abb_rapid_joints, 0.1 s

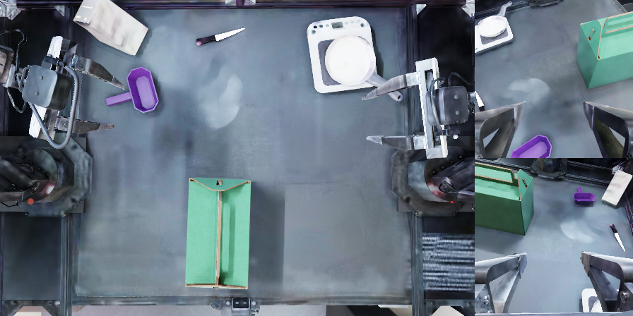R joints -61 -46 45 53 69 -82, 97 -222 270, -5 82 -57, 98 14 11, 61. L joints 57 -35 33 -44 74 79, 117 218 281, -14 -72 -68, -96 27 -8, 61. Camera 2 4 852, 4 1 -100, 0 -100 -1
T_ROB_R: MoveAbsJ [-60.7,-45.5,44.9,53.2,69.0,-81.7], vmax, fine, tool0;
T_ROB_R: g_MoveTo 61.4;
T_ROB_L: MoveAbsJ [56.9,-34.7,33.1,-44.2,74.0,79.0], vmax, fine, tool0;
T_ROB_L: g_MoveTo 61.3;

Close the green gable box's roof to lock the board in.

T_ROB_R: MoveAbsJ [-64.4,-40.1,40.9,52.1,74.2,-81.9], vmax, fine, tool0;
T_ROB_R: g_MoveTo 62.2;
T_ROB_L: MoveAbsJ [60.6,-34.5,34.8,-46.8,74.8,79.8], vmax, fine, tool0;
T_ROB_L: g_MoveTo 61.8;
